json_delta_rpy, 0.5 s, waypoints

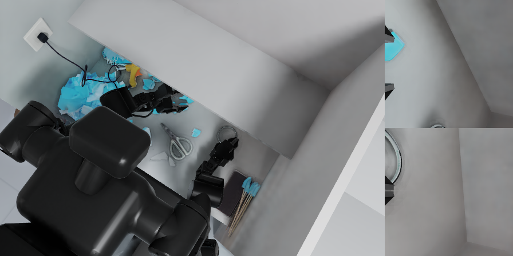R 405 -217 23, 87 -16 -47, -18 -98 0, 2. L 427 50 67, 62 -55 -56, -67 -74 -1, 47. Camera 54 -233 1431, 21 13 -97, 54 -84 0

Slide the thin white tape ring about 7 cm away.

{"right": {"position": {"x": 0.1, "y": 0.3, "z": 0.1}, "grip": 0.00}, "left": {"position": {"x": -22.9, "y": 26.5, "z": -15.4}, "rotation": {"roll": 3.6, "pitch": 4.8, "yaw": -17.4}, "grip": 0.43}}
